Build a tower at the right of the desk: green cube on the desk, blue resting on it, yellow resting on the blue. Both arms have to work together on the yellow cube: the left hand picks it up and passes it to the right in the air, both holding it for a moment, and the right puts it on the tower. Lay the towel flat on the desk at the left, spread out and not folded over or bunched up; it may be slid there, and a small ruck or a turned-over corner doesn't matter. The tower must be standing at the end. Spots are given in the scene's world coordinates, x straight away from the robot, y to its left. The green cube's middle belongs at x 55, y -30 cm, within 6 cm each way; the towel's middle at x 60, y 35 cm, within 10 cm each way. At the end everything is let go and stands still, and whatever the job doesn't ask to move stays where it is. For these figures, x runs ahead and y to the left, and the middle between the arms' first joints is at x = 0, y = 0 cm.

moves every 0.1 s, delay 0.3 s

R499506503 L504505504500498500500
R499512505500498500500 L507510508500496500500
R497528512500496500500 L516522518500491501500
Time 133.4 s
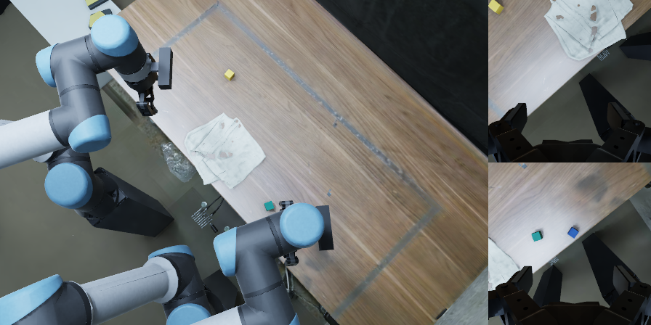C577 R523743262499600499507499400085 L440739350504600500501499400085

R496540517500494500500 L522531525500488501500
R493555524500493500500 L529542534499483502500
R493560526500492501500 L532547538499482501500
R492564527500491501500 L533550540499480502500
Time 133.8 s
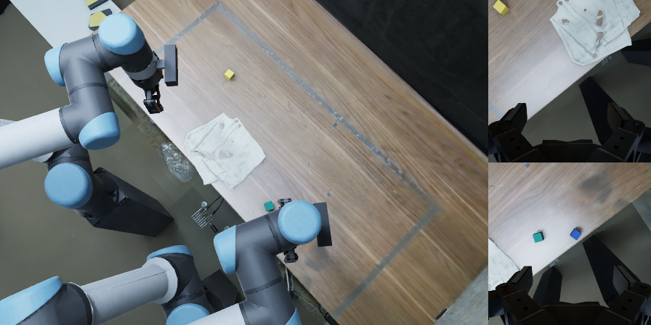C577 R523748265500600499510499401085 L444743354504600500508500400085

R492564527500491501500 L533549539500481501500
R491565527500491500500 L533549539500480502500
R491565527500491500500 L534548539500480502500
R492559525500492501500 L534548540499480502500
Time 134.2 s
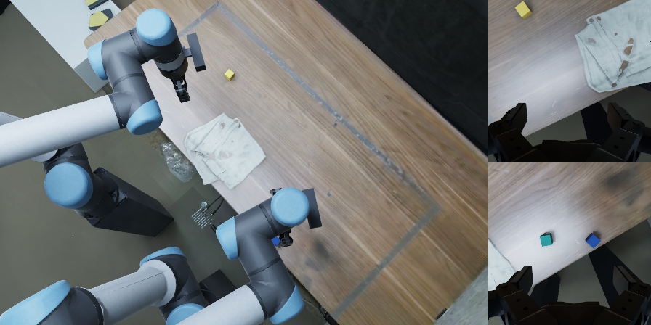C577 R522769274500600500520500402085 L456759367503600500530499405085

R493553522500492501500 L534548540499481501500
R494537515500495501500 L534548540499481501500
R494527509500496500500 L534548539500480501500
R496513503 L531544536500482501500
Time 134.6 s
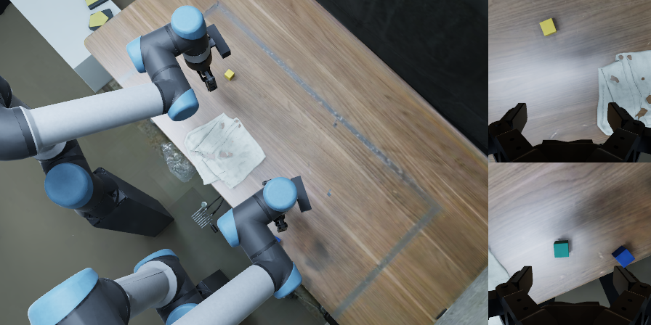C577 R520791284500600500530500405085 L469777382502600500552500415085

R497507501 L528540533500484501500
R498502499 L519529524499488501500
R498502499 L513521517499491501500
R497502499 L504510508500496501500
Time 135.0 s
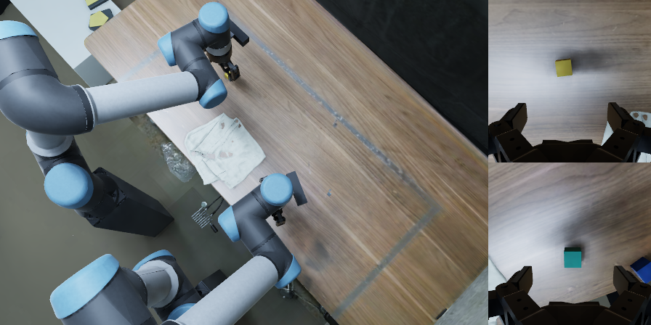C577 R519799288501600501535500406085 L482793395501600500571500429085

R497502499 L501505504
R498502499 L498501500
R499501499
R499501499
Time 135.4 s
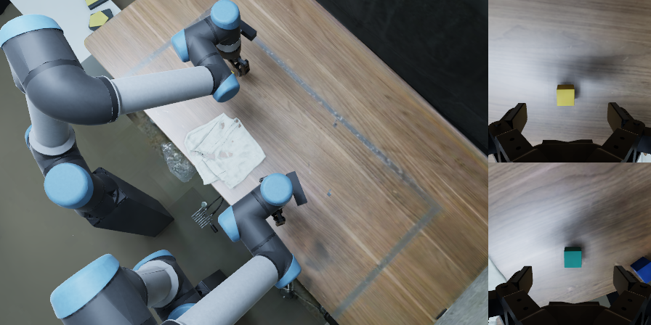C577 R518799288501600501535500406085 L487799401500600500577500436085

R499501499
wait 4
R499506499500500501461
R500512499500500501461
R500522499500500500462 L500508500500500500461
R501527500500499500478 L499516500500500500461
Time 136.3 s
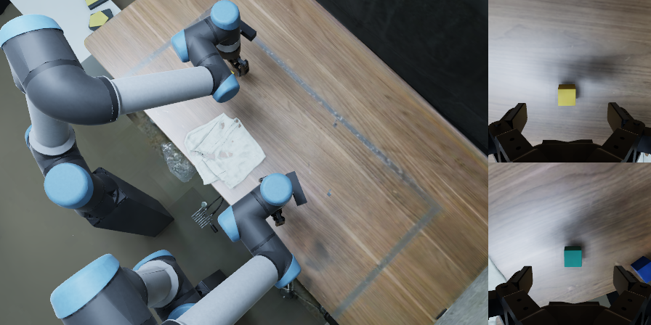C577 R518800287500600500535500406084 L486800401500600500577500436085

R500526500500499500494 L499524500500500500461
R500520500 L499527500500500500476
R499514500 L499523501500500500491
R500511500 L499518501
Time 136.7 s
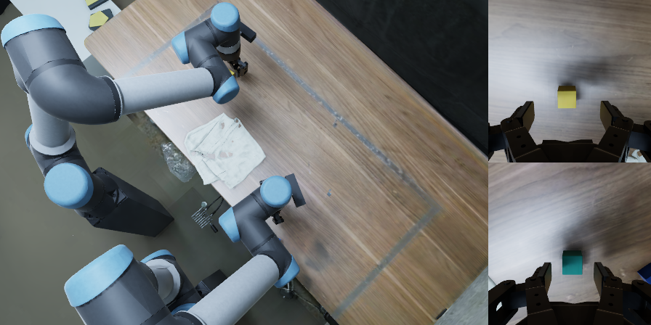C577 R518807287500600500535500406046 L486803401500600500577500436063

R500507500 L499512500
R500505500 L499510500
R500502500500501500460 L499505500499500500460
R500499500500501500460 L500502501499500500460
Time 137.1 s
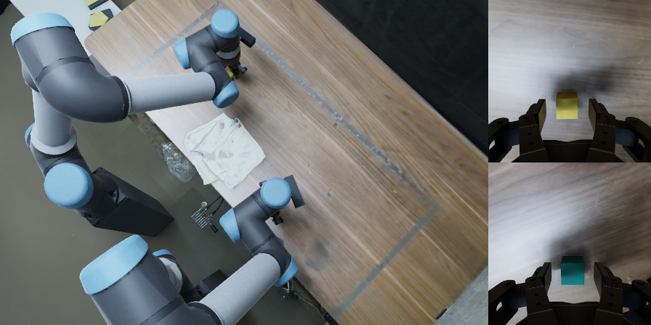C577 R518812287500600500536500407046 L486809401500600500577500436046

R500498500500500500460 L500501501499500500460
R500498500500500500471 L500501501500500500469
R501498501500500500477 L500501501500500500477
R501498501500500499477 L500501501500500500477
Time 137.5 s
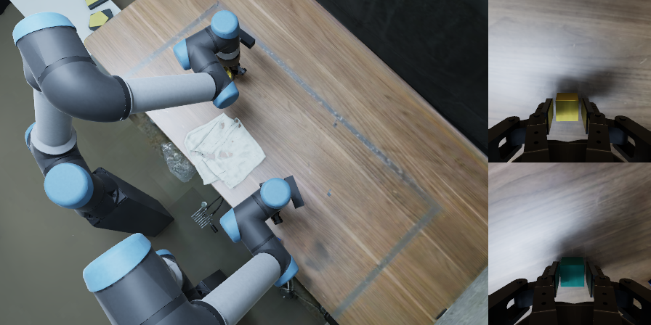C577 R518813287500600500535500406026 L486811401500600500577500436027

R501498501500500499477 L500501501500500501477
hold
hold
R501498501
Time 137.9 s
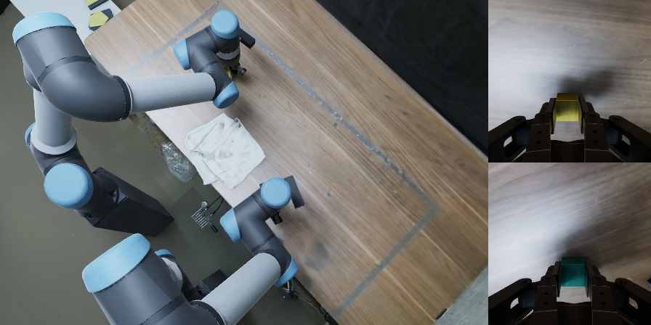C577 R518813287500600500535500406023 L486810401500600500577500436023

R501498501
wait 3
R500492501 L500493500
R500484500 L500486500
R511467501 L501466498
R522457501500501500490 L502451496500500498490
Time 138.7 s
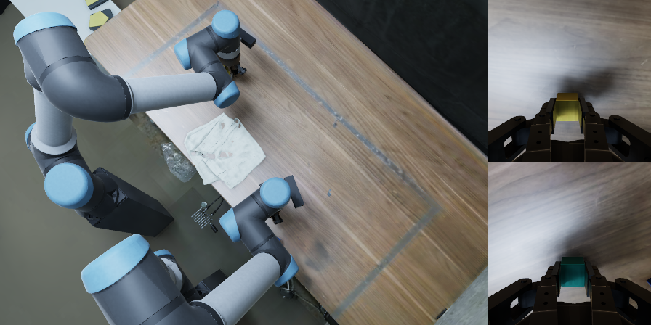C577 R518812287500600500535500406023 L486810401499600500577501436023

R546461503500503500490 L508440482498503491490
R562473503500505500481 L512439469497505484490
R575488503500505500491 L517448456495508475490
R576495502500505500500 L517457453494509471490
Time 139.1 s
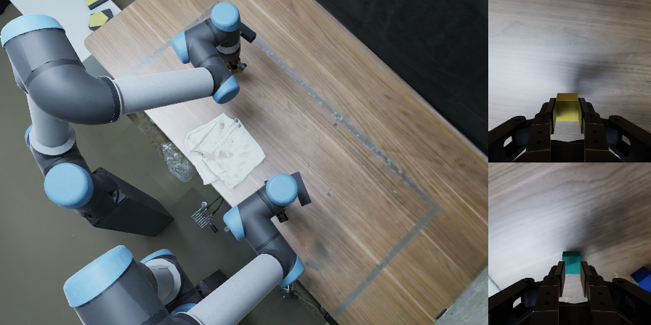C577 R523801288500600500535500406014 L486799400500600499577499436023

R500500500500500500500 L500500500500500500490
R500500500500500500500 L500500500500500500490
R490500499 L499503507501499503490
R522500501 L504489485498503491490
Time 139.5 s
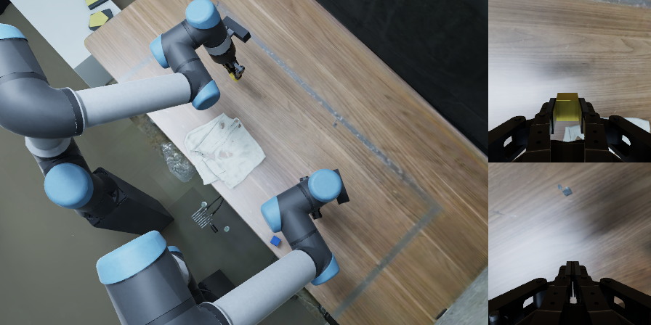C577 R547795289500600500529500404001 L491783386526596492568476431023

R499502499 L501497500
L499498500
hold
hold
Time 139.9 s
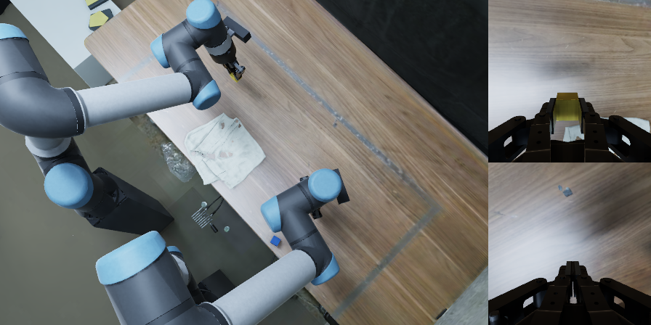C577 R545795289501600500530500404001 L491784387525597492569477431023

R493503499500500500540
R487503498500499500540
R470506497500498500540
R458507497500497501530
R448508497500497501517
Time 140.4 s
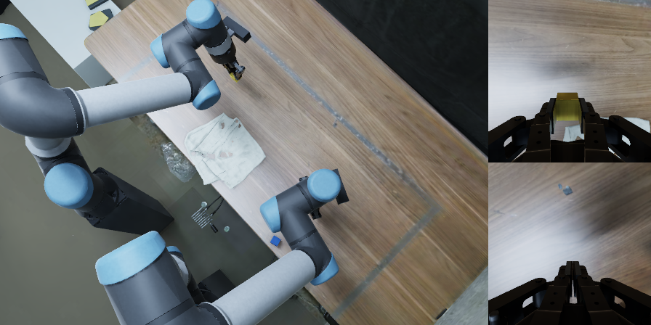C577 R544795289500600500530500404009 L491783387525597493569477431023

R448507497500496500500
R461506498
R473504498
R489502500
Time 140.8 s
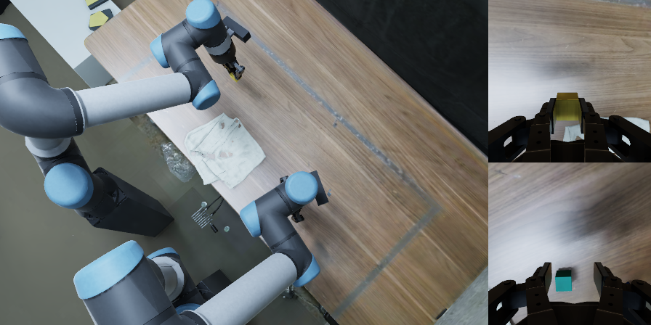C577 R529798288499600500533500406046 L491783387525597493569477431023

R494500500
hold
hold
hold
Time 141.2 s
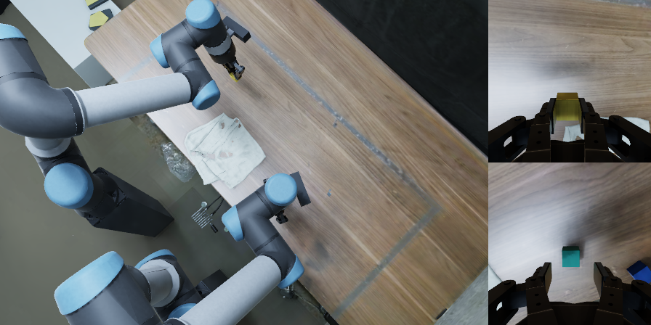C577 R520799287500600500535500406046 L491783387525597493569477431023

hold
R499506500
R499512500
R499523500
R499529500
R499528500
R499523500
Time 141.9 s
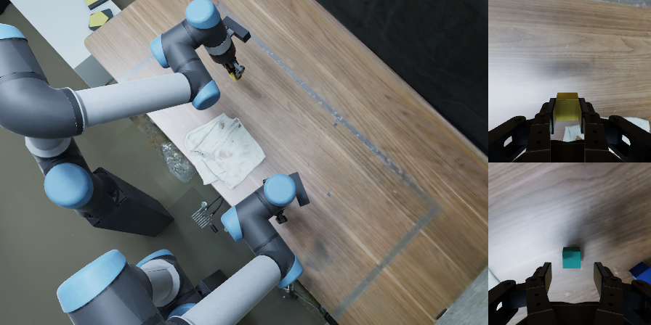C577 R520802287500600500535500406046 L491783387525597493569477431023

R500516500
R499513499
R499508499
R499507499
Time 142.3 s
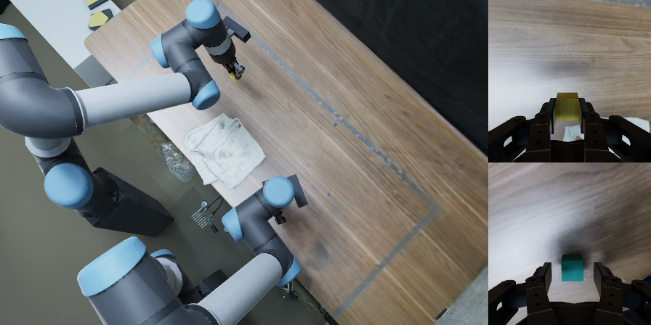C577 R520810287500600500535500406046 L491783387525597493569477431023

R500503500500500501460
R499501499500500501460
R499499499500500501460
R500499499499500500471
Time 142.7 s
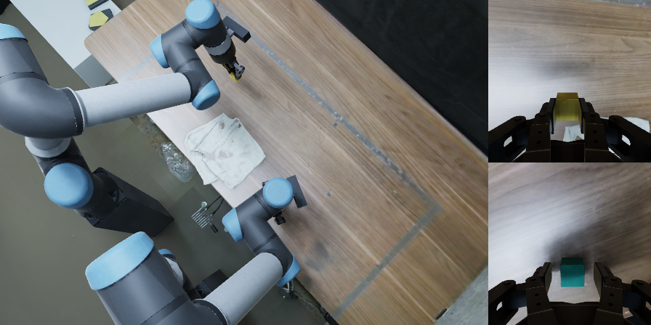C577 R520813287500600500535500406045 L491783387525597493569477431023

R501500500499500500477
R501500500500500500477
R501501500500500500477
hold
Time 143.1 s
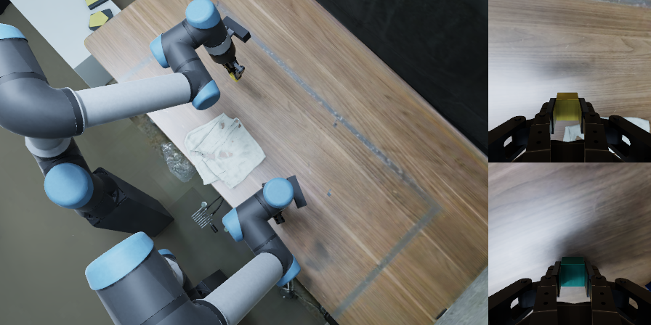C577 R520813287500600500535500406023 L491783387525597493569477431023

hold
hold
R500492500 L502498494
R500484500 L504495488500500499490
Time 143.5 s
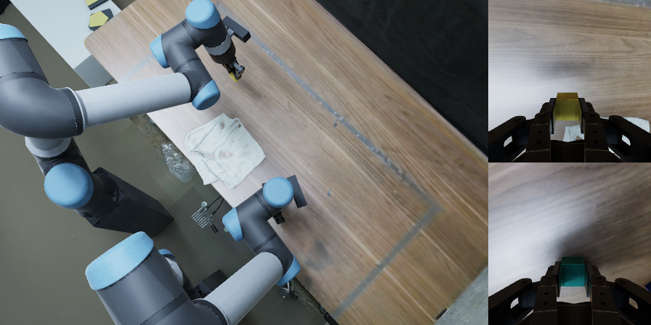C577 R520813287500600500535500406023 L491783387525597493569477431023

R511468501 L510488472499502493490
R521458502501501500490 L514484461498504488490
R545461503501503500490 L517480451495507480490
R560472503500505500490 L518480451494509475490
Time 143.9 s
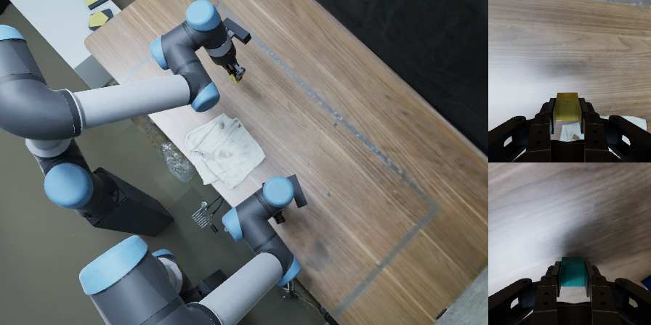C577 R520809287500600499535499406023 L492782384526596493568476431023

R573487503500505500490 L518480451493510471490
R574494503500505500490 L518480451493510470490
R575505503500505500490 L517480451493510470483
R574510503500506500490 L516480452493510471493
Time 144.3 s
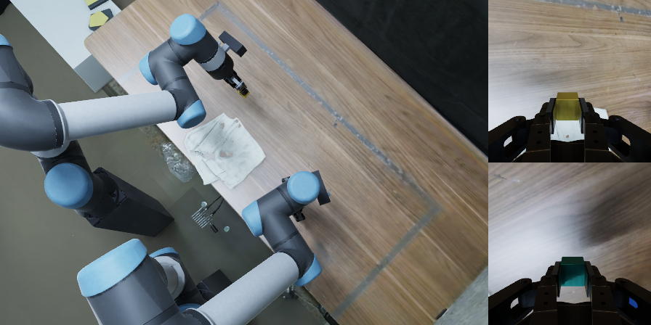C577 R536797288500600500531500405023 L497775368549586484554456428020

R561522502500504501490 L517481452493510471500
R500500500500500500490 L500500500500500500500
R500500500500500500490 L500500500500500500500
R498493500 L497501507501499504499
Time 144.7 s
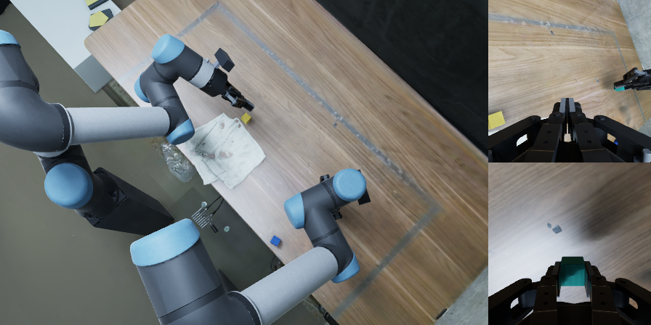C577 R563799290500600500525500403023 L503767352574560471524435428001

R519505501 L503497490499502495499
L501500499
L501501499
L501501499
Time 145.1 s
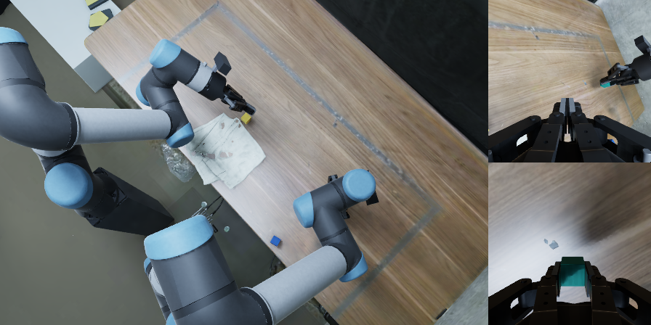C577 R566799290500600500524500403023 L504766350577556469519433428001

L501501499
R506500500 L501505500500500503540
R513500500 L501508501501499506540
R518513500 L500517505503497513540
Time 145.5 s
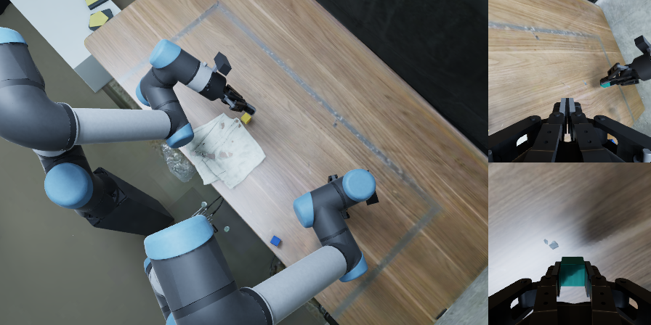C577 R566799290500600500524500403023 L504766350577556469520434428001

R519526500 L499522507505496518533
R512532499 L498530509506494524521
R507526499 L498533510507493527509
R501518499 L498535511508492529500
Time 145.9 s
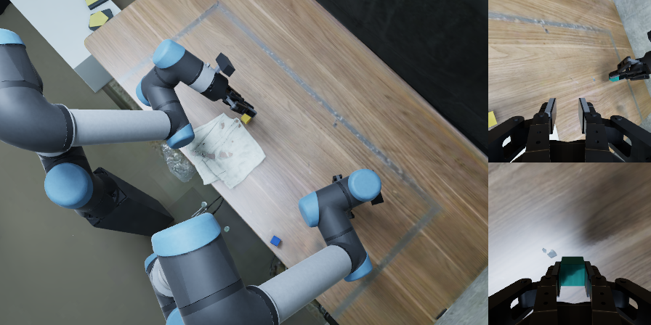C577 R570802290500600500524500403023 L503770351571565472528438427031

R501514500 L498535511508493530500
R500510499 L498535511508493530500
R500508499 L498536511507493530500
R500505499500501501523 L498532510507493526500
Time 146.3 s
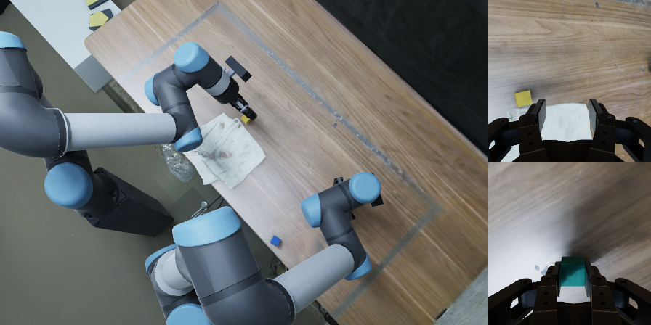C577 R572810290500600500524500403023 L502782355546587485553459426046

R500503499500501501523 L499529509506494524500
R500502499500501500523 L499521506504496517500
R500501499500500500515 L501515504503498512500
L501507501501499505500
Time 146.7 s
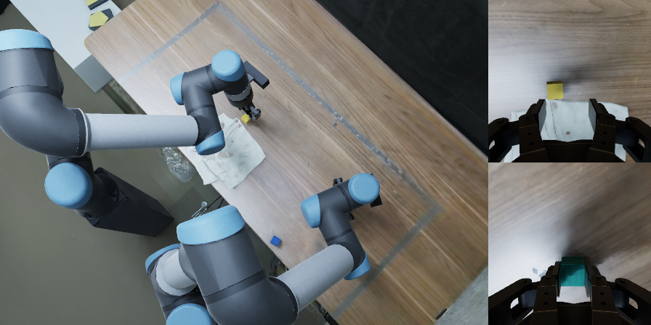C577 R572812290500600500524500403027 L501794359514599496570487429046

L502503499
L501501499
hold
hold
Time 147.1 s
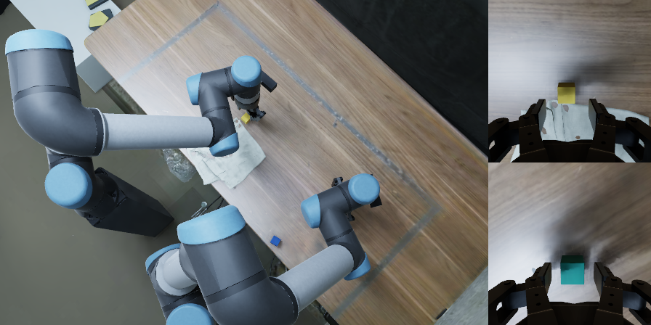C577 R572813290500600500524500403046 L500799361500600499573499431046

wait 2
R500492500 L501509500
R500485500 L501517501
R494466497500502500500 L501525501500501500500
R488454493500504500500 L500528500
R468456481500515499500 L499524500
R451469470500524499500 L498519500
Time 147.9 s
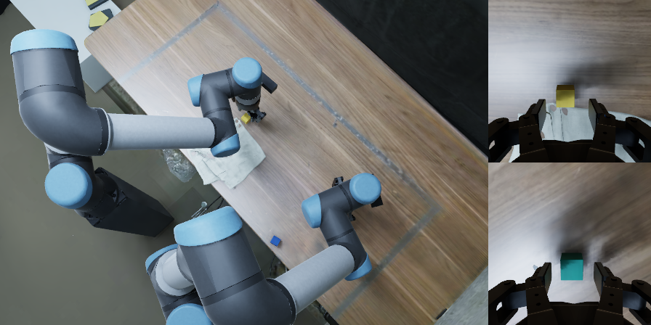C577 R572809290499600500523500403046 L501803361500600499573499431046

R438487462500531499500 L499511500
R438494462500532500500 L499509500
R437503462500533500500 L499504500500500500460
R437505462500533499500 L499501500500500500460
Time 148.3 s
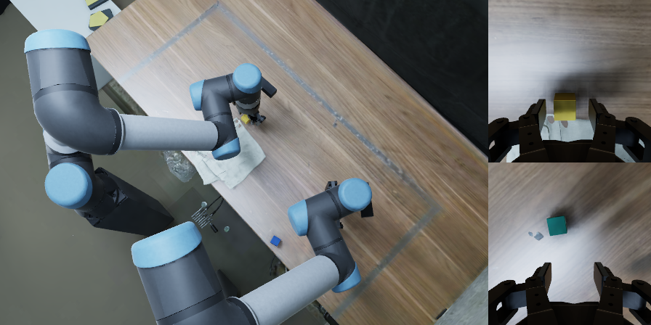C577 R559797282499600500503500400046 L501810361500600499572499431046

R441506465500528499500 L499499500500500500460
R446505467500523499500 L499498500500500500469
R461504476500513500500 L499499500500500500477
R473503483500506500500 L499499500500500500477
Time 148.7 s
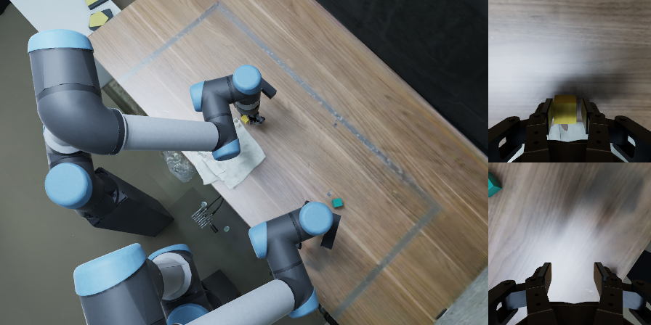C577 R536798268499600500464500407046 L501811361500600499572499431027

R488501493 L500499500500500500477
R495500497
hold
hold
